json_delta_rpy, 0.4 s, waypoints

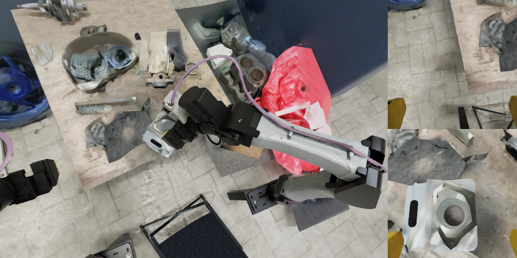R 316 -23 168, 45 37 -81, 62 -79 -1, 94. L 274 353 228, 48 -1 -88, -2 -100 1, 92. Camera 124 85 732, 26 -25 -93, -34 -93 16

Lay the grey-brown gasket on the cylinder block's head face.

{"right": {"position": {"x": -1.3, "y": -0.2, "z": -5.1}, "rotation": {"roll": -0.7, "pitch": 0.5, "yaw": 0.0}, "grip": 1.00}, "left": {"position": {"x": -0.2, "y": -0.1, "z": 0.3}, "grip": 0.98}}
